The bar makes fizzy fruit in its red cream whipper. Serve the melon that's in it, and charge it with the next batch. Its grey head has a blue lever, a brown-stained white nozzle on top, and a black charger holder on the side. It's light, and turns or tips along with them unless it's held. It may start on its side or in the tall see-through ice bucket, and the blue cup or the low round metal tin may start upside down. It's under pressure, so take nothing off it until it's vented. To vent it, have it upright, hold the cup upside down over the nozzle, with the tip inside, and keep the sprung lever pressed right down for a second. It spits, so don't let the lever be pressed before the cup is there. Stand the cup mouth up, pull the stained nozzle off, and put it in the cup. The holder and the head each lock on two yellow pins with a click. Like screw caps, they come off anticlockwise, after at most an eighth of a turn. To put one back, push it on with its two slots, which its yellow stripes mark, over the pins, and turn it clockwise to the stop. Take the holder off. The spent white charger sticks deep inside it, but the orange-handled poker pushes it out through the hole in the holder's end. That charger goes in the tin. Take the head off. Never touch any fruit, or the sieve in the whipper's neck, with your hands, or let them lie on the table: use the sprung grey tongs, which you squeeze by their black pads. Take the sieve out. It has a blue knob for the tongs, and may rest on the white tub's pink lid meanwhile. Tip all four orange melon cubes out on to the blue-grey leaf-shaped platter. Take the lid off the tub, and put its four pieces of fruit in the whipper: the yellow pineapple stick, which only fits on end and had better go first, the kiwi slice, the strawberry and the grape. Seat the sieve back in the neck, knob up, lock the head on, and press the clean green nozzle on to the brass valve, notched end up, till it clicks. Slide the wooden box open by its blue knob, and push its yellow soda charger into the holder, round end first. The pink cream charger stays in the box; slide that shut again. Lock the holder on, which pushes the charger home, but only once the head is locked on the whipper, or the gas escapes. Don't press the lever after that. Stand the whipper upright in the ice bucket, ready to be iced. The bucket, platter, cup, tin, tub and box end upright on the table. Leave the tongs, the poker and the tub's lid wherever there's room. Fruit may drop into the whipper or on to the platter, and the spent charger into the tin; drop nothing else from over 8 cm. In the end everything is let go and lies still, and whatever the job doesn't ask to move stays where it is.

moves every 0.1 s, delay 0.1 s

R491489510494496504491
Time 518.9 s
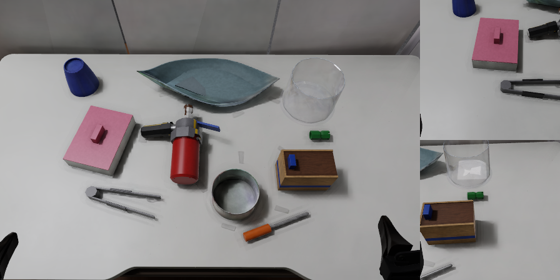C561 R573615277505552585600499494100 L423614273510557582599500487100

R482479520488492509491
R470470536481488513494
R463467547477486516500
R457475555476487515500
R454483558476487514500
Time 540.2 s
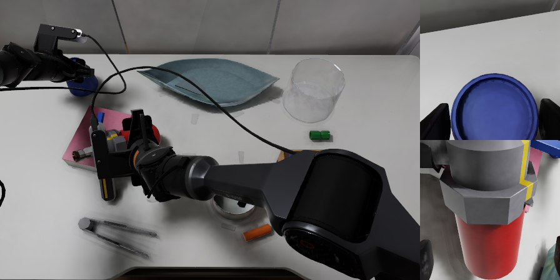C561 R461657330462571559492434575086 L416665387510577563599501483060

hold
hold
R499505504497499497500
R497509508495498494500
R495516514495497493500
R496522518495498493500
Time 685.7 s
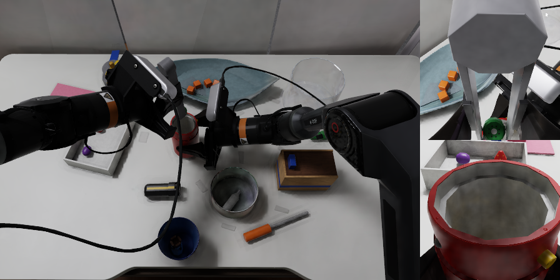C561 R484666340408536513514500599062 L484627339562552558567502426031

L503504496
L502502498
L501501498
L500501499
hold
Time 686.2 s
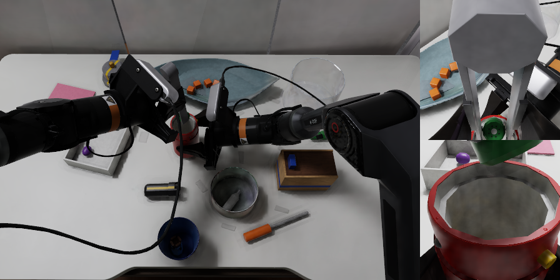C561 R484666340408536513514500599062 L485628338563553557566500425031

hold
hold
L500507500
L500513500501500499500
L500519500
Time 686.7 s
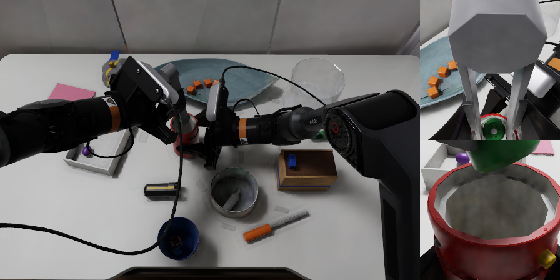C561 R484666340408536513514500599062 L485630337564553556566500425031

L500519501502500498500
L500512502
L500504502
L499499503502499499514
L499499503501499499505
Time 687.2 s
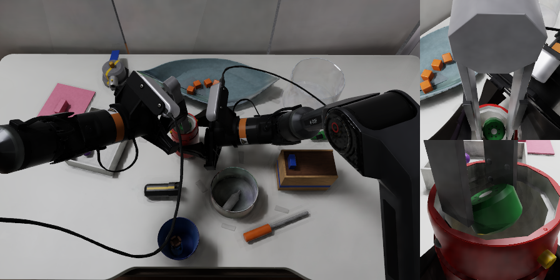C561 R484666340408536513514500599062 L485636337565552556566500424036

L499499502
L499499501500499500492
L499499501500499500494
L499498501
L499489501
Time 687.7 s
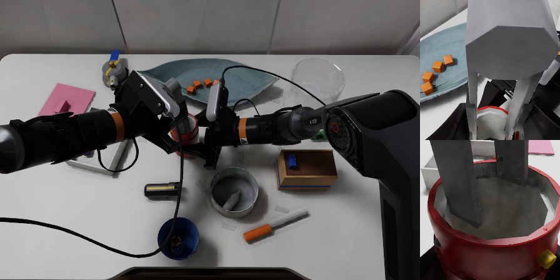C561 R484666340408536513514500599062 L485635337565551556566500424033

L499481501
L492476505499495499500
L487474511499491498500
L467480523495478496500
L449486532491467494500
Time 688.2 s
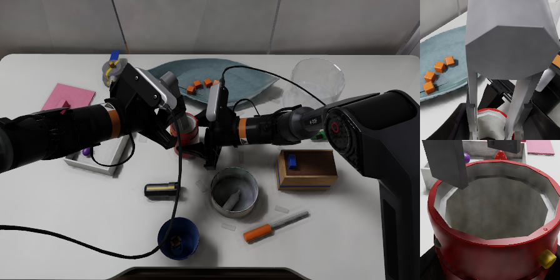C561 R484666340408536513514500599062 L483630338562552559571496429033

L435500539489462500500
L430510542488462506500
L428519538487466514500
L426527533486469518500
L426534525481471516500
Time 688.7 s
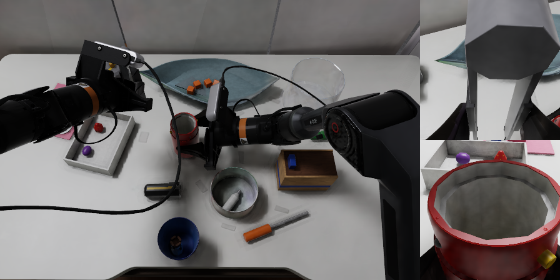C561 R484666340408536513514500599062 L457635352524567571596496471033

L428538520478470512500
L438539515477472505500
L447539511478473498500
L467524506486483497500
L483510503492491498500
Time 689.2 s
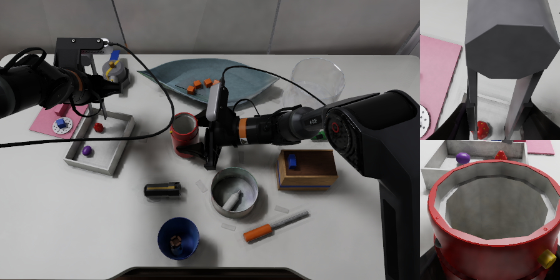C561 R484666340408536513514500599062 L434652358496586551600499509033

L494500502497497500500
L497496503
L497496502
L497497501
L497497501
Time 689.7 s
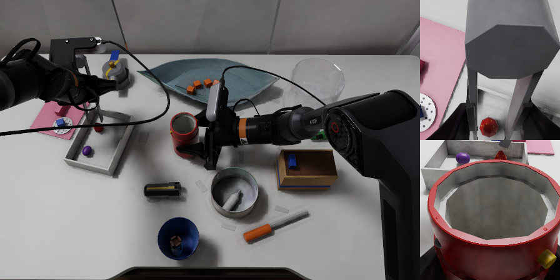C561 R484666340408536513514500599062 L433652358495587549599499511033

L498498501
hold
hold
hold
hold
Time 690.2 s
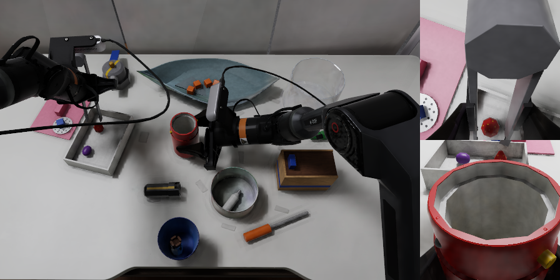C561 R484666340408536513514500599062 L433651358495587549599500511033

L500506498500500498500
L500512497499499497500
L500520497499499496500
L501526496499499497500
L501524497
L501520498
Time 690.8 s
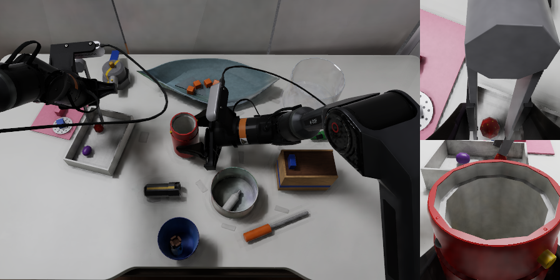C561 R484666340408536513514500599062 L432658358497588547599497513033

L501512499
L501507499
L501504498
L501503498
L501503498
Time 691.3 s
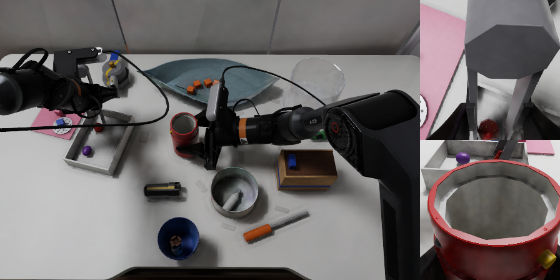C561 R484666340408536513514500599062 L432660358497588548599496513033

L501503498
L501502498
L500502499
hold
hold
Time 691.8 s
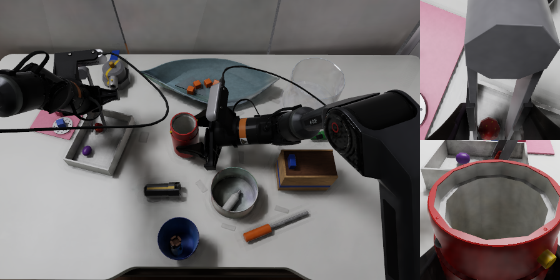C561 R484666340408536513514500599062 L432660357497588548599496513033

hold
L500500500500500500491
L500500500500500500491
L500500500500500500493
L500500500500500500494
